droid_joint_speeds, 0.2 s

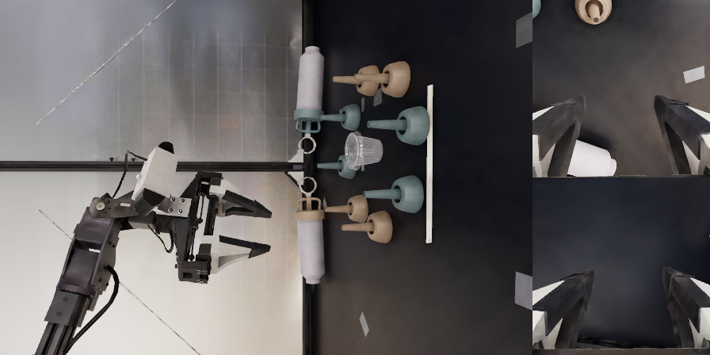R joints -37 -47 59 0 49 -66, 130 -286 153, 28 40 -88, 81 40 43, 48. L joints 26 19 -6 0 84 78, 184 87 135, -6 11 -99, -62 78 13, 48. Camera -311 7 198, 99 2 -14, -14 0 -99

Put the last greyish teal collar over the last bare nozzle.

[0.00, 0.00, 0.00, 0.00, 0.00, 0.00, 0.17, 0.18, -0.33, 0.52, -0.01, -0.08, 0.05, 0.17]
